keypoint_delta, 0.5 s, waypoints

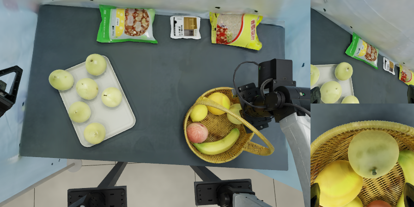R 293 596 42, 6 100 1, 29 -1 -96, 89. L -296 378 86, 23 53 82, 78 -60 17, 92. Camera 711, 2 99 10, 100 -2 0

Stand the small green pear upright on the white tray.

R507506488506500506507499497 L501499500503499501496504498
